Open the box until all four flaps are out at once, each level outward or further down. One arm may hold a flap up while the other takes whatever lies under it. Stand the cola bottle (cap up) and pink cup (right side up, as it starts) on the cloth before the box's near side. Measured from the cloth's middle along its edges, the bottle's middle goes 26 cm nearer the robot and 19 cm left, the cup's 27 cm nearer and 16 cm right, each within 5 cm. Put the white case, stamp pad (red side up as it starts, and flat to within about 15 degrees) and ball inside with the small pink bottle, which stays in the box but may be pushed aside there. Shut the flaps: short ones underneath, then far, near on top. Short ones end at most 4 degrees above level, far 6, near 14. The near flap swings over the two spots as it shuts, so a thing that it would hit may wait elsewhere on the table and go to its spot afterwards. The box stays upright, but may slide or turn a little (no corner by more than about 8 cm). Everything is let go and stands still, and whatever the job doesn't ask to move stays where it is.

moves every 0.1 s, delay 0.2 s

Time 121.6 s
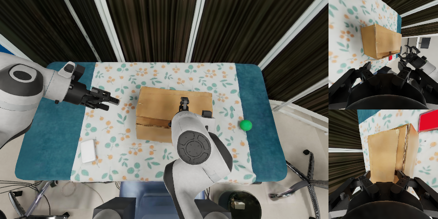C568 R517654307505585553493553416085e546549178 L453639309575566494566425494085e432548207

R492505501
R492506501502500500500
R494505502
R495504501
R494504501501500500500
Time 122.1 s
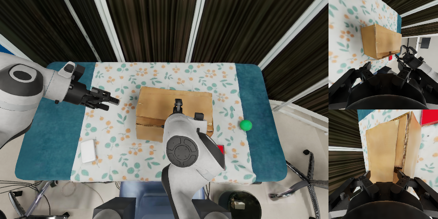C568 R513656307505583555493556417085e542549181 L453639309575566494566425494085e432548207

R494503501
R496503501
R498502500
hold
hold
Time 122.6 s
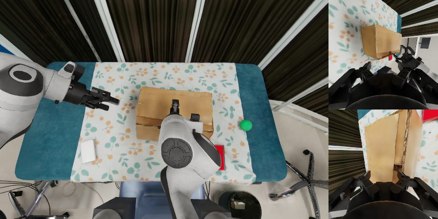C568 R511658307505583556493556418085e541549182 L453639309575566494566425494085e432548207

hold
hold
R500508506
R500516512
R500516513
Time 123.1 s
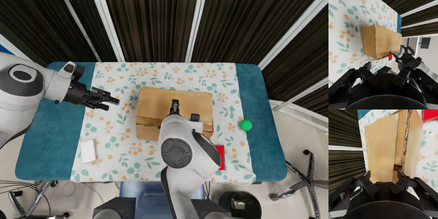C568 R511659308506583556493556418085e540550184 L453639309575566494566425494085e432548207

R500510510
R499505505
R499505503
R501501507
R501499510
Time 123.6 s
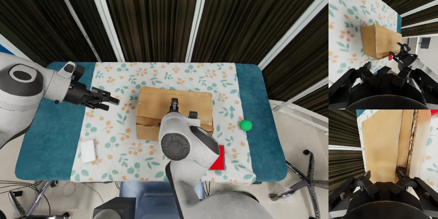C568 R511665312505583556493556418085e538550192 L453639309575566494566425494085e432548207

R501479513501500500500
R502476509
R502460510
R503455516
R503445526
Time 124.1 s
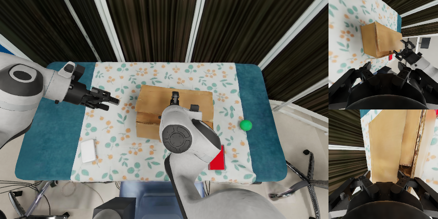C568 R511656317505582557493557418085e541549192 L453639309575566494566425494085e432548207

R503455532
R504465535
R504477535
R504482534
R502486530
